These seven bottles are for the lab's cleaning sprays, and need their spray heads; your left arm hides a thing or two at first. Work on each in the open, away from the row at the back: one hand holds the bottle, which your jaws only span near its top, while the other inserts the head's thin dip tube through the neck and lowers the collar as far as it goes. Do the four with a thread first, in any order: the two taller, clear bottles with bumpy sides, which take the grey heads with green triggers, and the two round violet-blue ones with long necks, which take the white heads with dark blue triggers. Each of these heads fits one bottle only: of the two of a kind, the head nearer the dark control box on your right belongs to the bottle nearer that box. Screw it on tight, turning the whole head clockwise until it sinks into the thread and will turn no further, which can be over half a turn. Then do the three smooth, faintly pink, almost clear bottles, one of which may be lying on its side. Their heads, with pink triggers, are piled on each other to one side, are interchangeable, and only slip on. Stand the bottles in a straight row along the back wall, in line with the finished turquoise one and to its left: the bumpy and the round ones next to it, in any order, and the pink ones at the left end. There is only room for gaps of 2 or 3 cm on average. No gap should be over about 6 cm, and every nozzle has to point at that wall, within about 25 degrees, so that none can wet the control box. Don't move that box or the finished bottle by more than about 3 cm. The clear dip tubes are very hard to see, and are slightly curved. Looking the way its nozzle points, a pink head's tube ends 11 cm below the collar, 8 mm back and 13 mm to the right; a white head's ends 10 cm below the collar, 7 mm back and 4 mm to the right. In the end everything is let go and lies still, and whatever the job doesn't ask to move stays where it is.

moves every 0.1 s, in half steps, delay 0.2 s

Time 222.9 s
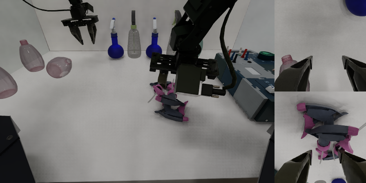C537 R532564334502593537402494519044 L442556411509599491599490488050

L440522490473490510500
L437522488471490508500
L437520491476490509500
L447518490480490507500
L459518492482492507500
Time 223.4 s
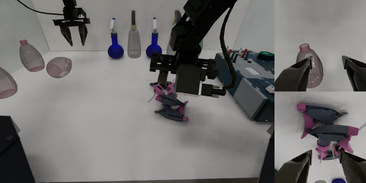C537 R532564334502593537402494519044 L431557410503597475600496493050

L468516493486492505500
L469516494488494503500
L472516494490494503500
L470518493490494503500
L473518492490494503500
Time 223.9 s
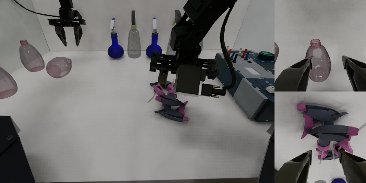C537 R532564334502593537402494519044 L427557410500595469600499496050

L470516493490494503500
L475516494492494501500
L482516494494494501500
L486516495494496501500
L489518494
